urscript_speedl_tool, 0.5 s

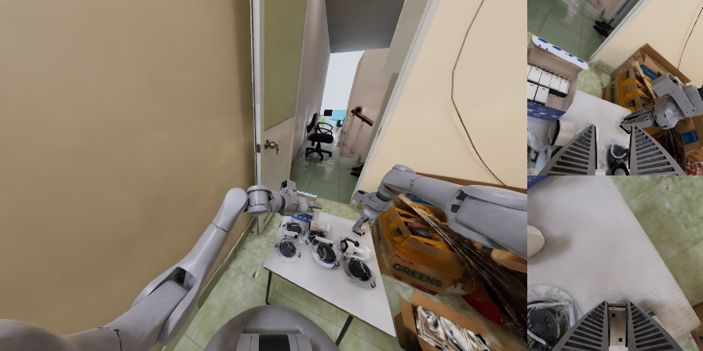R 496 645 546, -10 98 14, 84 0 55, 21. L 232 467 505, 75 51 43, 66 -64 -40, 41. Base. Camera 686, 0 50 86, 100 1 0

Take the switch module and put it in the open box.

speedl(in_tool([0.014, -0.007, -0.053, 0.00, 0.00, 0.00]), a=5) # right
rq_move(237) # right
speedl(in_tool([-0.003, 0.000, 0.002, -0.08, -0.04, -0.10]), a=5) # left
rq_move(166) # left
set_base([0.000, 0.000, 0.000])
